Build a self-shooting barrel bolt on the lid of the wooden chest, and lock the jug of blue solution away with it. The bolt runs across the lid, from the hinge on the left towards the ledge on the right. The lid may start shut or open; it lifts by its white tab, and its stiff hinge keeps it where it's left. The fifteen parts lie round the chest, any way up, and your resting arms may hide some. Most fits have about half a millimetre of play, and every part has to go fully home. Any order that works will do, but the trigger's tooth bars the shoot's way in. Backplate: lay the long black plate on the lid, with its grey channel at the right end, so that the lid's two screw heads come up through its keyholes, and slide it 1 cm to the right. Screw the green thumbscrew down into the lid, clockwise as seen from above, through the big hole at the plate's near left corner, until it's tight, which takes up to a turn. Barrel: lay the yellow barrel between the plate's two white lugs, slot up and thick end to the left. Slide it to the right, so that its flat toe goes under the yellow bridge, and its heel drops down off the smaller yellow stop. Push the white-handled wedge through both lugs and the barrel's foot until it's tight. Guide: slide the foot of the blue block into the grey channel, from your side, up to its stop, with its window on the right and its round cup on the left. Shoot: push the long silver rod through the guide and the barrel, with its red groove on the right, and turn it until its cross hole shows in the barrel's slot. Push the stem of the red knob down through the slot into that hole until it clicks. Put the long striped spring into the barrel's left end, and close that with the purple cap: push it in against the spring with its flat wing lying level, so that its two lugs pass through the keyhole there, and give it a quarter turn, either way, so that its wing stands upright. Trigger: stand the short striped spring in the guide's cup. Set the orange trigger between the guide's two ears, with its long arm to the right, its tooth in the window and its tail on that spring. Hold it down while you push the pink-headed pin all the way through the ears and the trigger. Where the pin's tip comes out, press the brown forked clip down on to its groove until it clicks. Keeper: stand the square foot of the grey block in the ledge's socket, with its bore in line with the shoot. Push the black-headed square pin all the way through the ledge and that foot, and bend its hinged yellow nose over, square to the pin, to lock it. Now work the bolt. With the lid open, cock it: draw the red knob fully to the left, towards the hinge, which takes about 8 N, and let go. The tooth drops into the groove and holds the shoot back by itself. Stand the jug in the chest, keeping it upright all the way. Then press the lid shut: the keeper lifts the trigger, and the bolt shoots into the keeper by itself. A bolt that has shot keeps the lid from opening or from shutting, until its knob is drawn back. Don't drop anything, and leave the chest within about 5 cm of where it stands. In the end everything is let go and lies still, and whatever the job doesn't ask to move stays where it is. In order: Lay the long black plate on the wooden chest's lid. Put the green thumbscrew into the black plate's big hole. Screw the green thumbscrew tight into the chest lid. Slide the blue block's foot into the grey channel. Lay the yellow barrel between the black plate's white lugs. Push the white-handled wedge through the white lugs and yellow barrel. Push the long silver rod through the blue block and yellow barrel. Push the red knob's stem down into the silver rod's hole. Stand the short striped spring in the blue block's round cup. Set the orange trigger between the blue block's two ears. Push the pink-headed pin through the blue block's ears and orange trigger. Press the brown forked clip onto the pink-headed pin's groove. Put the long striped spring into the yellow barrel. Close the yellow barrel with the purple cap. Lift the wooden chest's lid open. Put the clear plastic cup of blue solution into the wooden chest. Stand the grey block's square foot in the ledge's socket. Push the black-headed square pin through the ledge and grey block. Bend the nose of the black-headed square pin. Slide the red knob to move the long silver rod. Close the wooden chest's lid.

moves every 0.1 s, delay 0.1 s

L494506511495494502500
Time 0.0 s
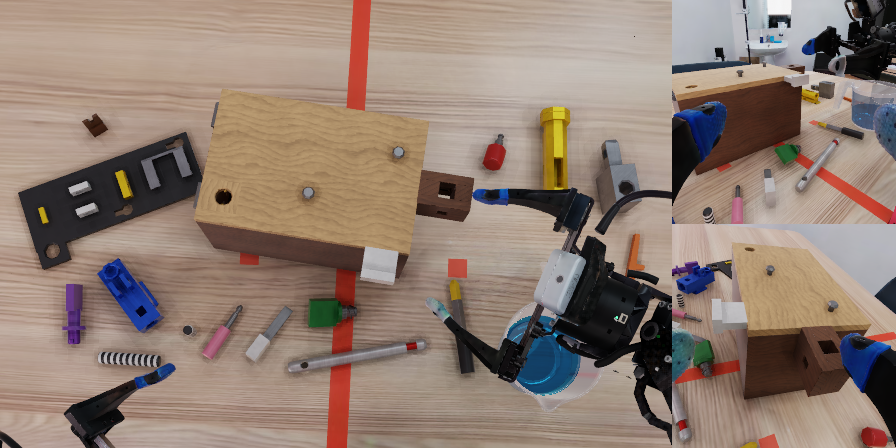C576 R522671287411514544542485589095e571632220 L475671252570476567569501428095e441636192

L489511522491488503500
L487511528491484503500
L488513528490484502500
L487513528490484502494
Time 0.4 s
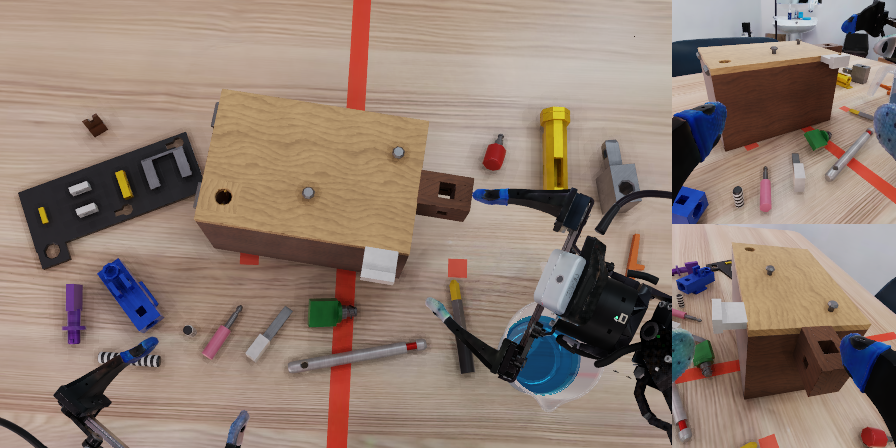C576 R522671287411514544542485589095e571632220 L470677263557490581581497442095e444636192

L486513529491484502494
L486512530491484502489
L487511532491485502491e510506506
L486509531491485501488e508505507
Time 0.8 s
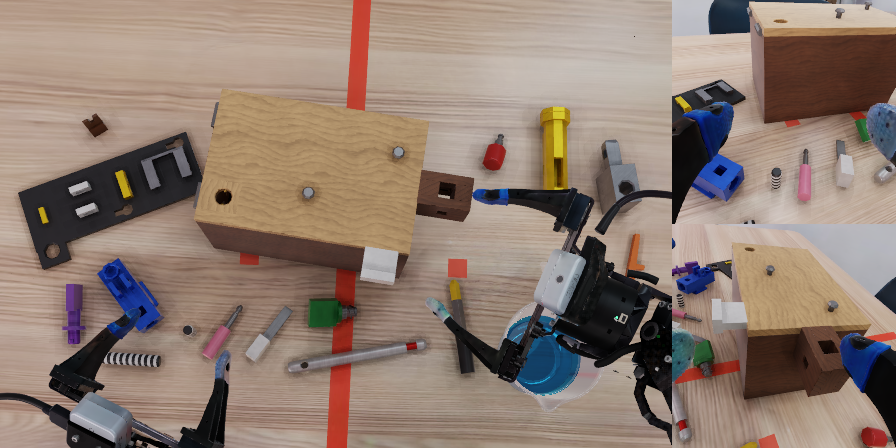C576 R522671287411514544542485589095e571632220 L463684274537506593593494463083e450638192

L486509529490486501491
L485507527490486501488
L482505526490485501491
L481505524490485501488
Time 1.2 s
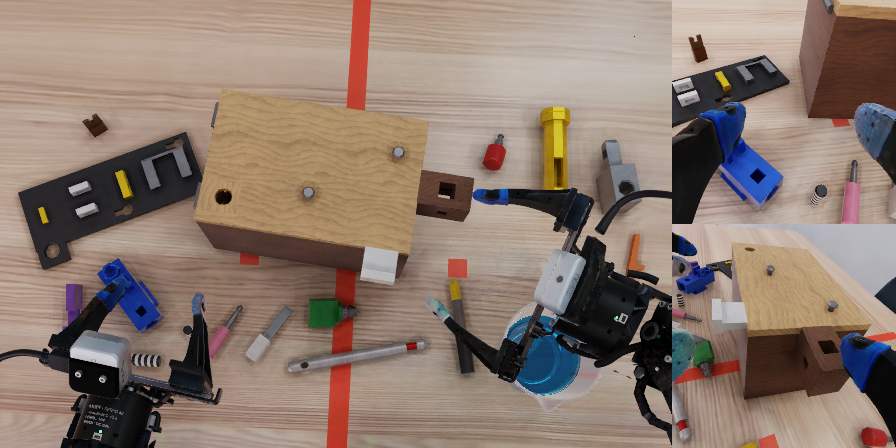C576 R522671287411514544542485589095e571632220 L457689283518524595598492483067e453640195

L481504523490486501492e499505510
L480504522490486500488e494505512
L483504521489489500491
L481505521489488500489
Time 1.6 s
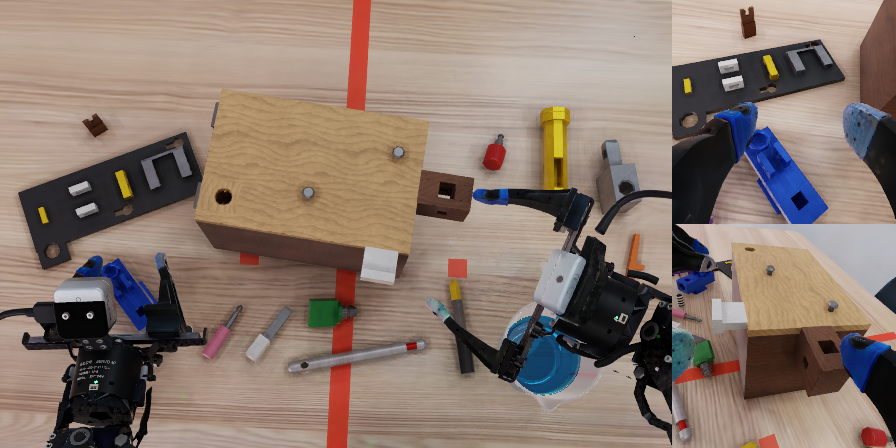C576 R522671287411514544542485589095e571632220 L448693290498541591600494505052e454642199

L480505522490487500493
L489501515495492500500e494504514
L491499514496494500500e490503513
L489504512492494500500
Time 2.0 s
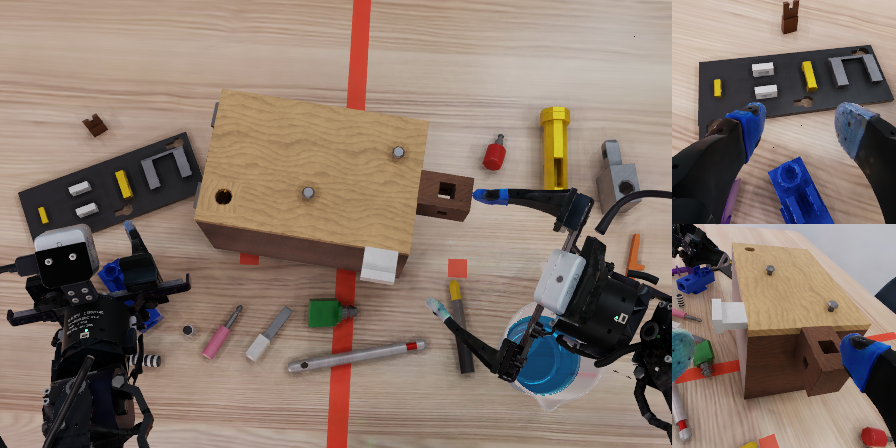C576 R522671287411514544542485589095e571632220 L441696296484551584598496520046e454644205

L487502514493493500500
L493498512497496500500
L493499509497496500500
L492501506496495500500e491501510
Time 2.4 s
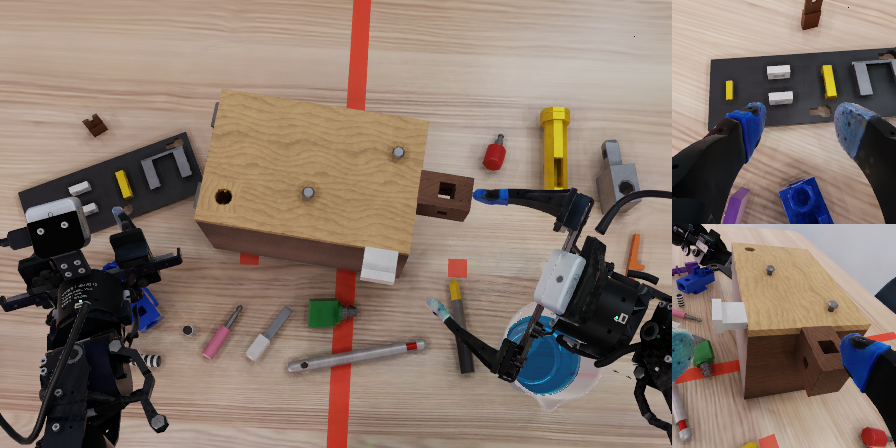C576 R522671287411514544542485589095e571632220 L438697299478558578596498528046e452645210

L492499507497496500500e490500510
L495499508497498500500
L494500507497497500500
L495500507497497499500
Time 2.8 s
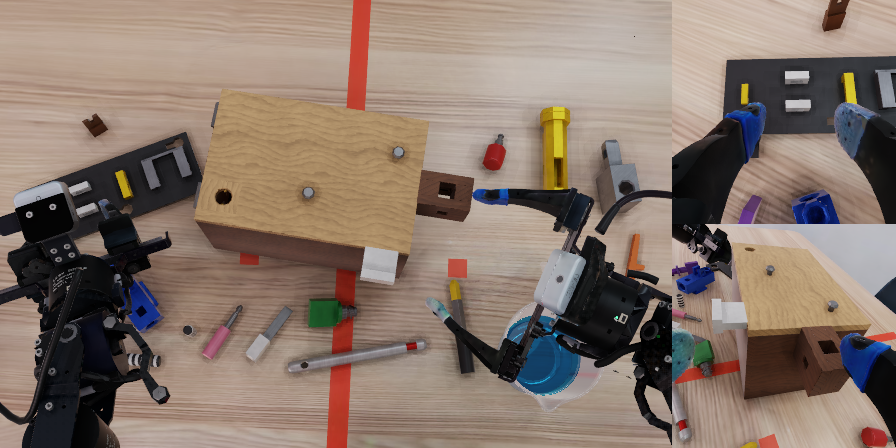C576 R522671287411514544542485589095e571632220 L435698301473562574594500534046e450645213

L495500506498497499500
L497498505
L499498502
hold
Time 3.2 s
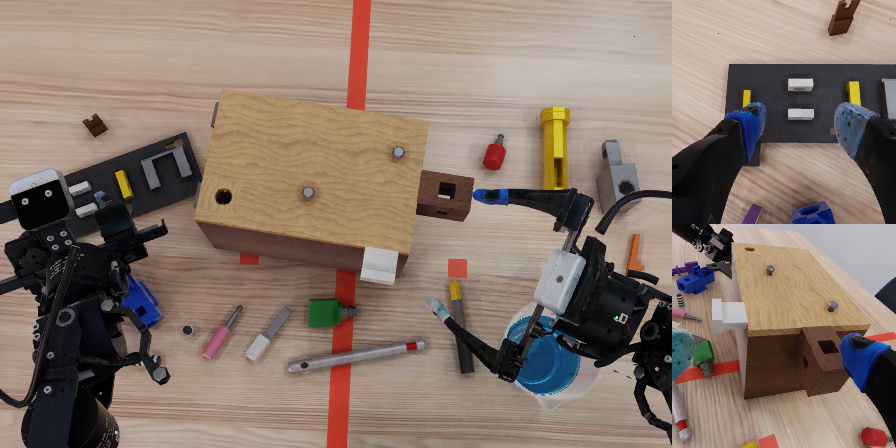C576 R522671287411514544542485589095e571632220 L434698302472563572593500536046e450645215

Le496499501
L498504506500499500493
L498509512500500500493
L498511515500500499494
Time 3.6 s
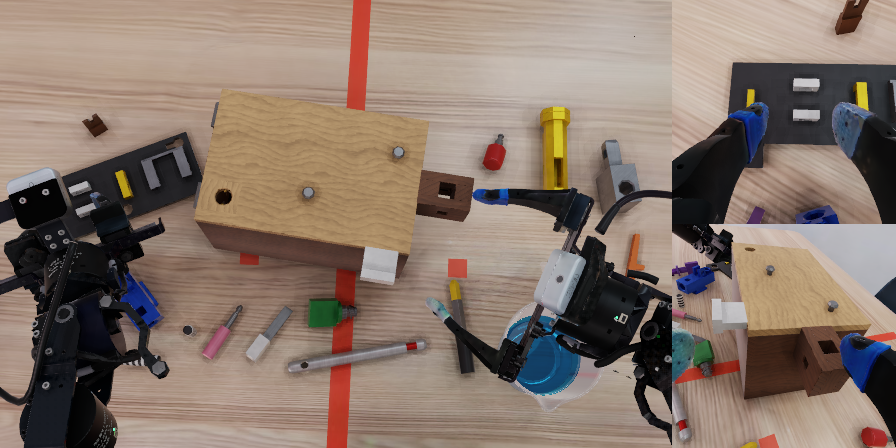C576 R522671287411514544542485589095e571632220 L432700303471564571593501537040e450645218

L498509516
L496509516
L495509516
L496503511
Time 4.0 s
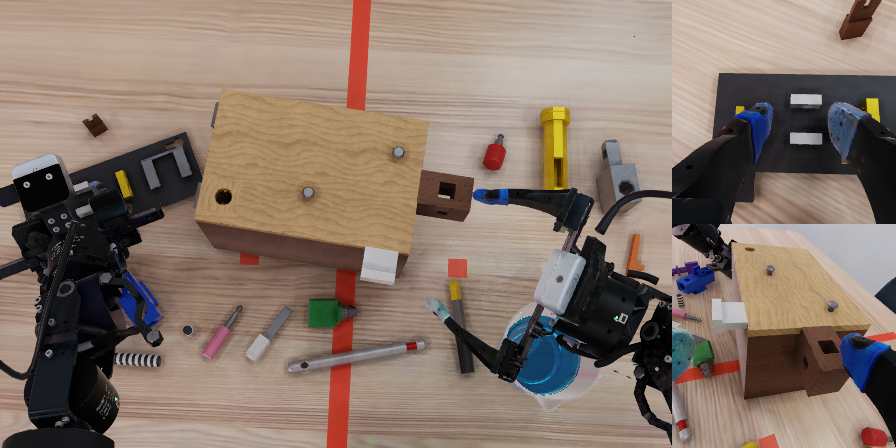C576 R522671287411514544542485589095e571632220 L431705308472565571593500537038e450645224

L499498506
hold
L500500500501500500463
L500500500501500500463
